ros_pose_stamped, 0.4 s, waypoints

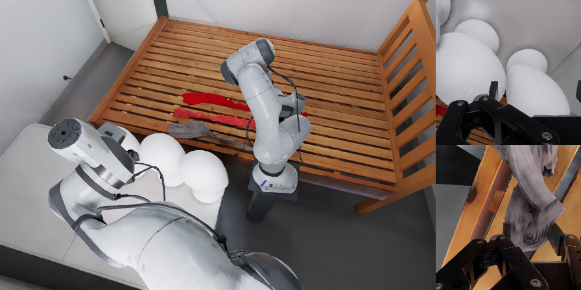R -50 -605 91, 7 20 -98, 42 -90 -16, 46. L 525 -26 583, 14 -21 -97, 83 56 0, 87. Camera 117 213 1290, 13 -50 -86, -97 -26 0
right_pose: {position: {x: -0.0504, y: -0.6051, z: 0.0909}, orientation: {x: -0.972, y: -0.209, z: -0.058, w: 0.093}}
right_gripper: {position: 0.0461}
left_pose: {position: {x: 0.5248, y: -0.0257, z: 0.5835}, orientation: {x: 0.464, y: 0.877, z: -0.061, w: 0.113}}
left_gripper: {position: 0.0872}

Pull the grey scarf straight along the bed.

right_pose: {position: {x: -0.1232, y: -0.6039, z: 0.0609}, orientation: {x: -0.987, y: -0.100, z: -0.065, w: 0.105}}
right_gripper: {position: 0.0067}
left_pose: {position: {x: 0.5248, y: -0.0256, z: 0.5835}, orientation: {x: 0.464, y: 0.876, z: -0.061, w: 0.113}}
left_gripper: {position: 0.0871}
